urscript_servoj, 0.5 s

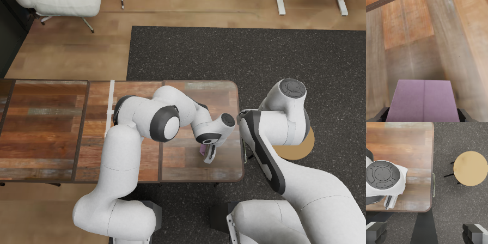R joints -1 -39 1 -159 0 120 44, 325 -251 444, 0 -1 -100, 2 -100 1, 78. L joints -11 53 -30 -118 45 139 -106, 331 -91 63, -20 22 -95, 94 -22 -25, 49. Camera 0 50 1314, 36 -1 -93, 1 -100 1
servoj([-0.0191, -0.6845, 0.0166, -2.7832, -0.0030, 2.0954, 0.7667]) # right
rq_move(1) # right
servoj([-0.1977, 0.9220, -0.5238, -2.0659, 0.7809, 2.4288, -1.8519]) # left
rq_move(96) # left

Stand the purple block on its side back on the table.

servoj([-0.4551, 0.8662, -0.3186, -2.0945, 0.9740, 2.2268, -2.1210]) # left
rq_move(234) # left
